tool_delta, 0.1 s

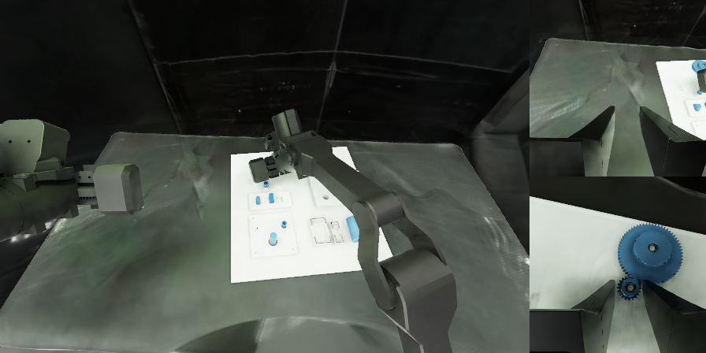R 37 521 420, -19 82 54, 94 0 33, 23. L -252 284 205, 2 67 75, 100 -2 0, 21. Camera 551, 0 81 59, 100 1 0

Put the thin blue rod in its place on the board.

R502500499500501500501 L500500500500500500501
